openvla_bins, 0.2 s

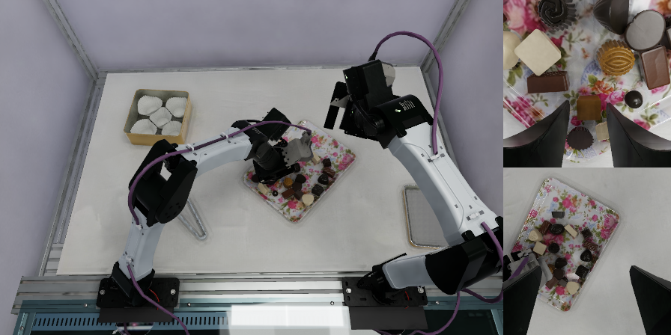R 232 -100 841, 11 -24 96, 97 25 -5, 87. L 57 27 1041, 44 37 82, 21 85 -49, 35. Camera 948, -2 -49 -87

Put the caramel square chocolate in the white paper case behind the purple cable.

128 128 128 128 128 128 255 128 128 128 129 128 128 84
